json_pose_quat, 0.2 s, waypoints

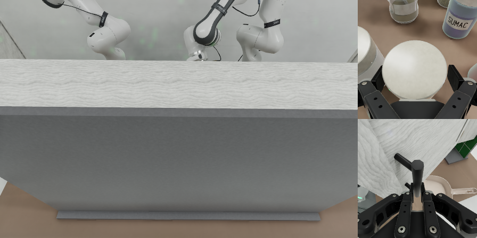R 374 -696 356, 26 71 -65, 94 -34 0, 16. L 291 130 88, 73 30 -61, 38 -92 -1, 88. Camera 1055 -30 879, -60 0 -80, -1 100 1
{"right": {"position": [0.374, -0.696, 0.356], "rotation": [0.238, -0.743, -0.524, -0.341], "gripper": 0.016}, "left": {"position": [0.291, 0.130, 0.088], "rotation": [0.088, -0.881, -0.173, -0.431], "gripper": 0.088}}

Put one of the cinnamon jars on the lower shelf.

{"right": {"position": [0.379, -0.693, 0.358], "rotation": [0.242, -0.741, -0.523, -0.345], "gripper": 0.000}, "left": {"position": [0.291, 0.133, 0.090], "rotation": [0.090, -0.879, -0.173, -0.434]}}
